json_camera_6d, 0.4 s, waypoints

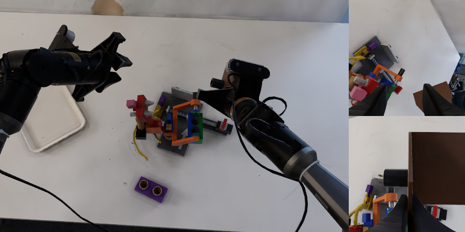R 122 -50 742, -10 -30 95, 96 22 17, 3. L -117 -101 678, 48 -12 87, 60 -68 -42, 37. Camera 873, -2 -43 -90
{"right": {"position": [0.122, -0.050, 0.742], "rotation": [0.259, -0.928, -0.268, 0.961, 0.219, 0.170], "gripper": 0.003}, "left": {"position": [-0.117, -0.101, 0.678], "rotation": [-0.637, -0.727, 0.257, 0.601, -0.677, -0.424], "gripper": 0.037}}

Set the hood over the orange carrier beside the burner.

{"right": {"position": [0.084, -0.069, 0.723], "rotation": [0.346, -0.884, -0.313, 0.918, 0.250, 0.309], "gripper": 0.000}, "left": {"position": [-0.056, -0.108, 0.686], "rotation": [-0.654, -0.604, 0.457, 0.473, -0.797, -0.377], "gripper": 0.037}}
